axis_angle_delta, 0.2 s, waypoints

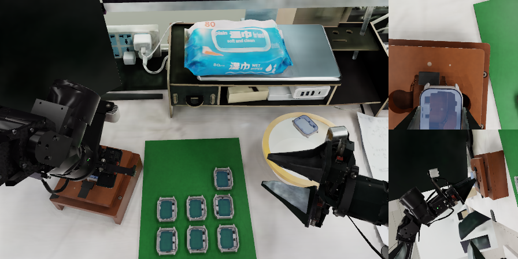R 299 -104 185, 42 90 -10, -24 0 -97, 51. L 375 175 91, 39 -7 -92, -27 -96 -4, 36. Camera 72 19 604, 59 -3 -80, -5 -100 0

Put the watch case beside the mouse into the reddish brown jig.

right position: 0.2 0.0 0.0; gripper: 5.1
left position: 0.6 1.0 -0.2; rotation: -0.67 -0.33 -0.66 1.5; gripper: 2.5
